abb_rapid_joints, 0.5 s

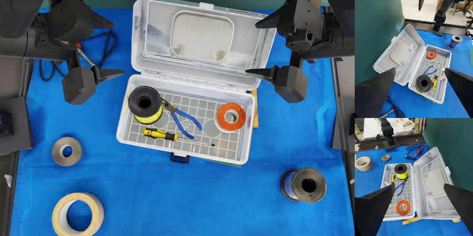R joints -1 70 74 -45 0 0, 86 -128 306, 19 73 -66, 97 -24 1, 86. L joints 0 70 73 -43 0 0, 81 125 316, 18 -75 -63, -97 -23 0, 86. Camera -152 14 812, 22 0 -98, 0 -100 0
T_ROB_R: MoveAbsJ [-1.4,70.4,73.8,-44.6,0.1,-0.5], vmax, fine, tool0;
T_ROB_R: g_MoveTo 86.0;
T_ROB_L: MoveAbsJ [0.2,69.6,73.1,-42.9,-0.4,-0.3], vmax, fine, tool0;
T_ROB_L: g_MoveTo 85.6;

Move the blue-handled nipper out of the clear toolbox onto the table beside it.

T_ROB_R: MoveAbsJ [-1.3,66.0,71.0,-46.3,0.2,-0.4], vmax, fine, tool0;
T_ROB_L: MoveAbsJ [-2.3,82.3,77.6,-44.4,2.2,10.3], vmax, fine, tool0;
T_ROB_L: g_MoveTo 73.8;
